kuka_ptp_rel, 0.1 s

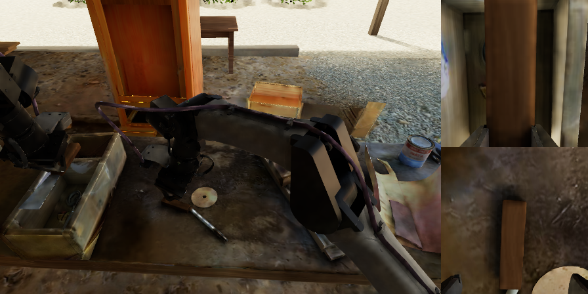R joints 49 146 137 -63 -4 -21, 362 123 79, 15 28 -95, 94 -34 5, 59. L joints 10 88 74 -57 0 9, 337 367 171, 31 4 -95, 1 -100 -4, 22. Camera -83 13 558, 78 0 -62, 0 -100 0

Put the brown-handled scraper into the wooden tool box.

R: PTP_REL {A1 0.07, A2 1.93, A3 1.67, A4 -0.32, A5 -0.08, A6 1.75}
R: GRIP(43.0)
L: PTP_REL {A1 0.03, A2 2.52, A3 0.01, A4 0.09, A5 0.07, A6 0.02}
L: GRIP(0.0)
